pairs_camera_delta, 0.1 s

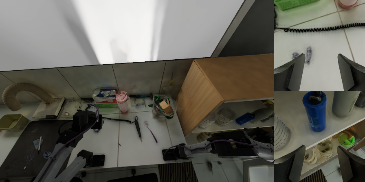R 743 262 663, 39 -51 77, 91 35 -23, 65. L -276 215 746, 21 -19 96, 97 17 -18, 65. Camera 884, -3 -62 -79

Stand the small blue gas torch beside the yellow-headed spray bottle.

R: position x=-7 y=-11 z=-18 rotation rx=+0.7 ry=+1.1 rz=-3.2 grip=+1 | L: position x=+0 y=+0 z=+0 grip=+1
